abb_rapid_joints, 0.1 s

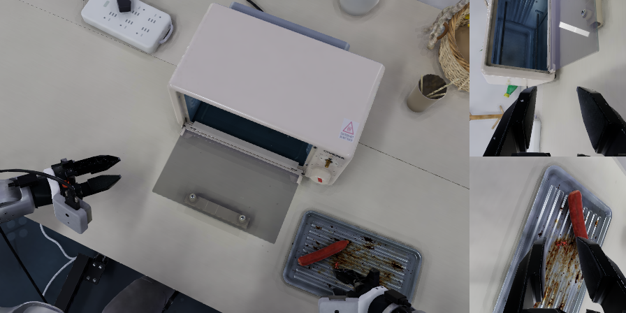R joints -47 -90 58 -1 7 -36 39, 248 -181 46, 21 55 -81, 77 42 48, 29. L joints 26 60 25 -2 11 -49 -23, 240 229 99, 74 -58 -34, -44 -3 -90, 40. Camera 130 -51 822, 29 14 -95, 45 -89 0
T_ROB_R: MoveAbsJ [-46.5,-90.5,58.4,-0.5,7.4,-35.7,39.0], vmax, fine, tool0;
T_ROB_R: g_MoveTo 29.1;
T_ROB_L: MoveAbsJ [25.8,59.7,25.5,-2.4,11.3,-48.8,-22.7], vmax, fine, tool0;
T_ROB_L: g_MoveTo 40.1;

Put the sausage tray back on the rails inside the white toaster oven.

T_ROB_R: MoveAbsJ [-37.0,-93.0,59.2,7.8,7.5,-50.6,23.3], vmax, fine, tool0;
T_ROB_R: g_MoveTo 23.5;
T_ROB_L: g_MoveTo 39.6;
